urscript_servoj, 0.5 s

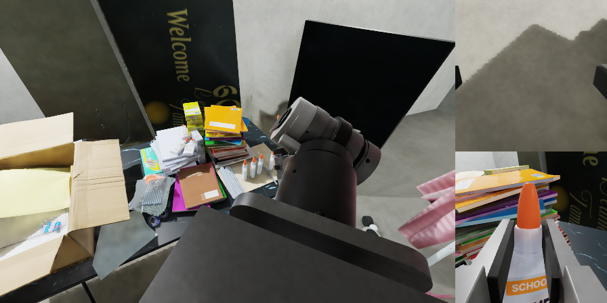R joints 114 -52 47 -69 31 135 -100, 220 -905 203, 100 7 -5, 6 -99 -13, 15. L joints -96 -99 81 -44 27 0 -15, 648 409 -288, 75 -1 -66, 0 -100 2, 82. Torso joints 547. Base. Head -66 41. Camera 97 -70 741, 31 -68 -66, -91 -42 0
servoj([1.9910, -0.9074, 0.8200, -1.1999, 0.5396, 2.3514, -1.7465]) # right
rq_move(208) # right
servoj([-1.6792, -1.7340, 1.4101, -0.7594, 0.4742, 0.0025, -0.2598]) # left
rq_move(0) # left
set_torso([0.547])
set_base([0.000, 0.000, 0.0000])
set_head([-1.1470, 0.7197])

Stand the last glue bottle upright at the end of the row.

servoj([1.9557, -0.9204, 1.0578, -1.1320, 0.5406, 2.3806, -1.9680]) # right
rq_move(255) # right
set_base([0.000, 0.000, -0.0003])
set_head([-1.1460, 0.7200])
